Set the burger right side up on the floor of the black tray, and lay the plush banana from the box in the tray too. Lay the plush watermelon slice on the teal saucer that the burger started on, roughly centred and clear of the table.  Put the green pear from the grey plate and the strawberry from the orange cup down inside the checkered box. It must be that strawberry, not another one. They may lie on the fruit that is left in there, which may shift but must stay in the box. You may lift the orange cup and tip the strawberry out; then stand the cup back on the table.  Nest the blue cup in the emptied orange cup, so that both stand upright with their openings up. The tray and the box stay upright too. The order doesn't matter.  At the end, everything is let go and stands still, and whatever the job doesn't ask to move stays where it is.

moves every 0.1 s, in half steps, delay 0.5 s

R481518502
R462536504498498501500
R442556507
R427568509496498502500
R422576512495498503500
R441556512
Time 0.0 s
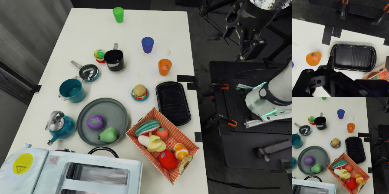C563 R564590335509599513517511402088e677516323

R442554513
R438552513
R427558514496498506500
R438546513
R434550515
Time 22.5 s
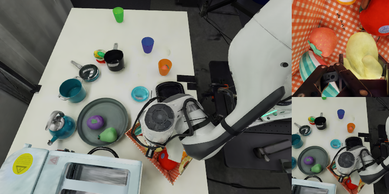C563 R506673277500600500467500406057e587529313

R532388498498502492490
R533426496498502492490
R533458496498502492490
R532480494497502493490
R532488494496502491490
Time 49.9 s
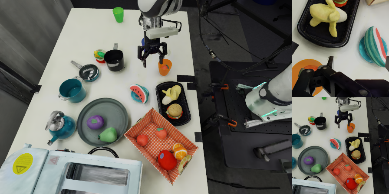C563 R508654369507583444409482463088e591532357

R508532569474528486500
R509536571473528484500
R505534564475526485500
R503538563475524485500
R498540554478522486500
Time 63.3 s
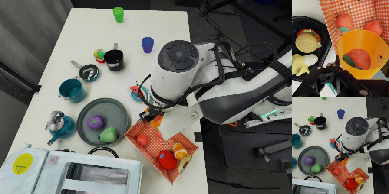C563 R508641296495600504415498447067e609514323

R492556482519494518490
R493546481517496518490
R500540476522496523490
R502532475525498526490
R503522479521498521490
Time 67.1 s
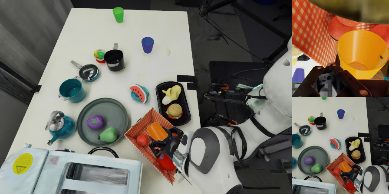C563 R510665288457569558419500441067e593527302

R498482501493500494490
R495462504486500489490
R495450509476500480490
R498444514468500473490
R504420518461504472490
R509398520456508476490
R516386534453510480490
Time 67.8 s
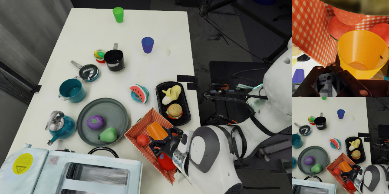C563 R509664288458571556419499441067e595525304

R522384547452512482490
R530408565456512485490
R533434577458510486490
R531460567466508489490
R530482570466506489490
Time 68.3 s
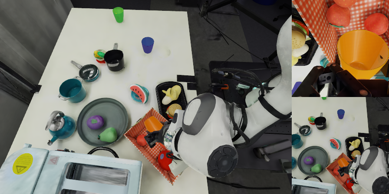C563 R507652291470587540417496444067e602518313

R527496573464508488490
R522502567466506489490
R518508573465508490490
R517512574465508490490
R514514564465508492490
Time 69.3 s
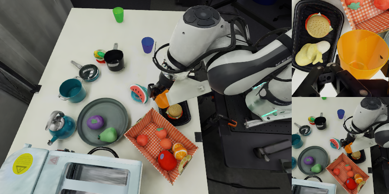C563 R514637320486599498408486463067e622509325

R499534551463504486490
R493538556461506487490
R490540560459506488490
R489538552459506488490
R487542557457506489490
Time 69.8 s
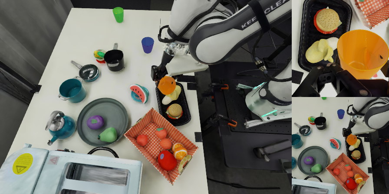C563 R518641335489597480405484473067e620510329

R486546560457506489490
R483544554460506490490
R479548558458506491490
R475550560456508491490
R471546557459508492490
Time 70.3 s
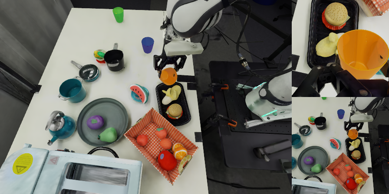C563 R523647350494591459402486483067e611514336

R474552563459508492490
R477554564457508493490
R478552557460506494490
R479556558457508493490
R479558558457508493490
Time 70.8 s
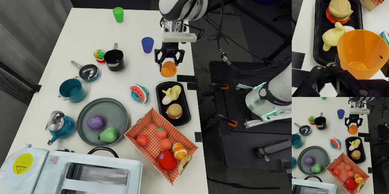C563 R525654362497582443401490492066e600521346

R478556552458506495490
R476556544463506495490
R475552531466504498490
R472546520471502498490
R471534509476502500490
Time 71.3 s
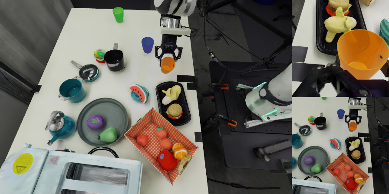C563 R526663375496567426400496502066e589536361

R471528498483500501490
R473522490486500502490
R476518487487498501490
R477516484490498502490
R480516485490500502490
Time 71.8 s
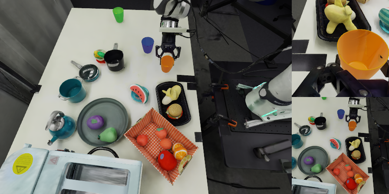C563 R528671384495556417400500507066e585550372

R483518486490500502490
R483516486490500502490
R481512487491500504490
R479508488491500504490
R479504488491500504490
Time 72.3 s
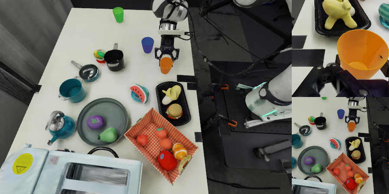C563 R527676384495553416400501507066e583556375

R479504488491500504490
R479504488491500504521
R483504488493498503521
R490504492495498503522
R494504496498498501515
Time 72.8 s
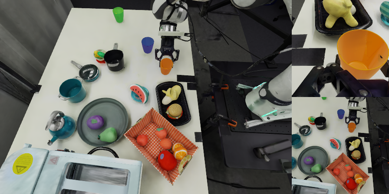C563 R527677384495553415400502507066e583557375

R497500499500500500506
hold
R502496499
R504496500
R504496498
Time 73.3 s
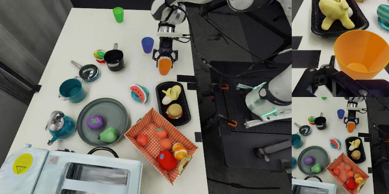C563 R525678383494550413400500507088e582560376

R504496498
R504496498
R504496498
R504496498
R504496498
R504496498
R504498498
R504500498
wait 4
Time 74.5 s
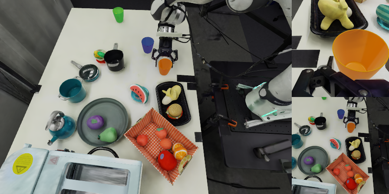C563 R524678383494550413400500507088e582560376

hold
R499488522
R501476546
R501456570506500499500
R501440588510498498500
R492432587523496492460
R483432583534496487460
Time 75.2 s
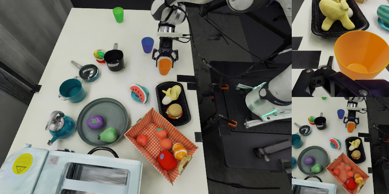C563 R525678383494550413400501507088e582559376

R467442572542494485460
R456456567549494482465
R444474565553494482475
R440484565553496482484
R437494569553496482494
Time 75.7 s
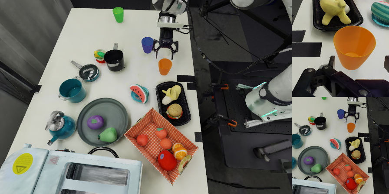C563 R524670395493556418400499508080e583557375

R436498571553498482500
R433500575554498484500
R430502577556498483500
R428506577556498483500
R428514573552498483500
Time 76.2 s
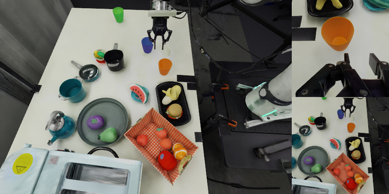C563 R515660406500578437400505506040e582550368

R444520559540498486500
R449526557536498488500
R457528555533498489500
R461524553530498488500
R462522546526498490500
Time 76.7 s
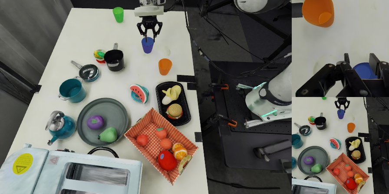C563 R504657417507593465401511508040e578550361

R467520539523498492500
R469522534519498493500
R473522532519498493500
R475520531519498493500
R475520531519498493500
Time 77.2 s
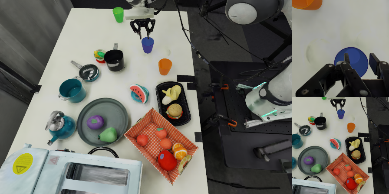C563 R496657423513598483401514509040e573555358

R474520530517498494500
R479520525515500495500
R483522521511500495500
R489522518509500496500
R491520518507498497500
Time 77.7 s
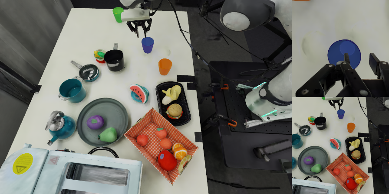C563 R492657426515598491402516510040e571559358

R493518514507498497500
R493518514507498497500
R492516512505500497500
R493514508
R494508507
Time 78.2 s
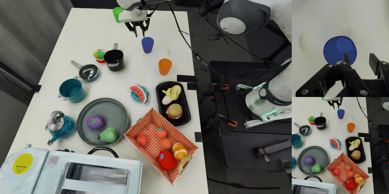C563 R490657428516599495402516511040e570561358

R498502505
R500496504
R501494502
R501496497
R502498495
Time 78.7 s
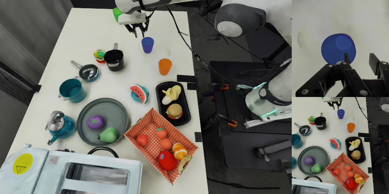C563 R490660429518598498402518511040e569564358

R501500493
R500500491
R501500493
R501500493
R503498497
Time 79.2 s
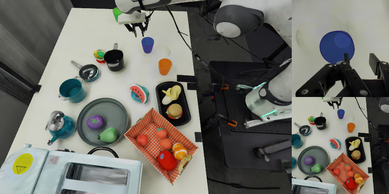C563 R489660431517598499402517511040e569565359

R503498497
R504498498
R504498498
R503498497
R503498497
R503496497
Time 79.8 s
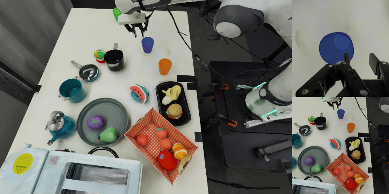C563 R489660430517598498402517511040e569565359

R504516500
R506536504
R508550503
R508560507
R508562507
R509562505
R504546505
R501528506
R495514509503496503460
R493508510503496503460
R493508508503496503463
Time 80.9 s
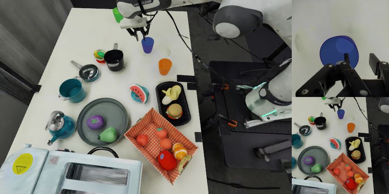C563 R492667429518598496402519512040e569566359

R493508508503496503473
R494508507503496503482
R497508503503498501492
R499486503
R501464502
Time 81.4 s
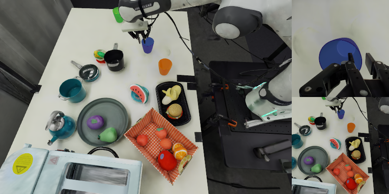C563 R493670429518598496403519512022e569566359

R501428502
R503394501
R505382497
R513384494
R516418492497500495497
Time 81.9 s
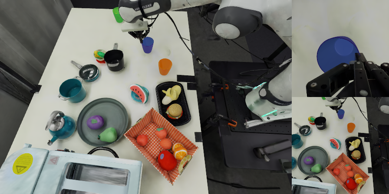C563 R492670430517598497402517511003e569566359

R518450492497500493497
R518476492498500492497
R519488493498500492497
R517488494498500492497
R517488494498500492497
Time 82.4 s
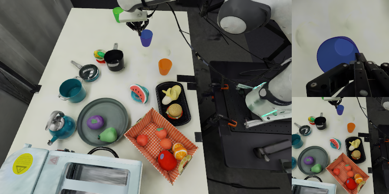C563 R490656431514599499402514511003e570561358

R512488497
R506486499
R502488499
R500492500
hold
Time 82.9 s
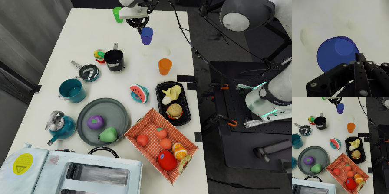C563 R491653430516599498402516511003e571559358

hold
hold
hold
R509486485501498502497
R516468468
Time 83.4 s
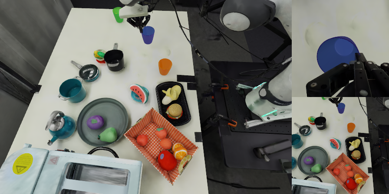C563 R492651430518598498402518510003e571558357

R529462445499494503497
R540460424499492503497
R550466413500490504497
R543480432500492504497
R548488427499492507497
R552494426499490507497
R557494419499490507497
R548494432499490507497
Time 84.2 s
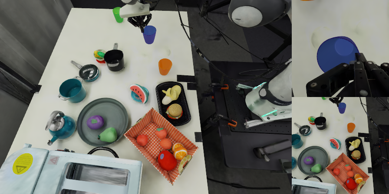C563 R495645422519598498402519508003e574549351

R546494428500490509497
R548496427500490509497
R553498418500490509497
R544500433502492508497
R543506432502494508497
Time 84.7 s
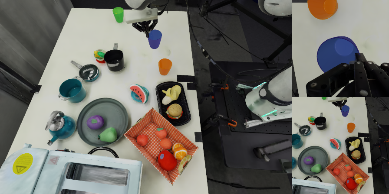C563 R502643410520598498402520504003e579537343

R544512429502494508497
R548518423502494508497
R537512441502496510497
R520534462502498510497
R505556482502500510497
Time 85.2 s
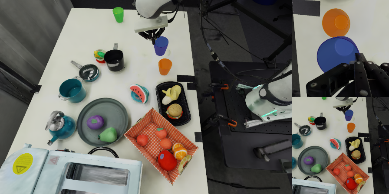C563 R509643397519598498402519497003e588527337

R497556495502500508497
R491566500502502508497
R485566500502502508497
R481564502500502509497
R482558504499502507497
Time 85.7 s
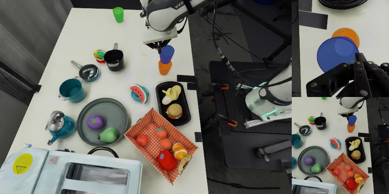C563 R516647386518598499402518493003e594522334

R485550505499502507497
R485542507499502507497
R485536505498502510497
R486532504498502510497
R486532504498500510497
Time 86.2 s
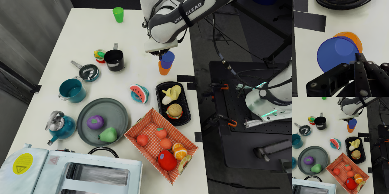C563 R518656385519598500402518493003e591524333

R488530503498500510497
R488528503498500510497
R488524503497500508497
R486518504497500508497
R485514505497500508533
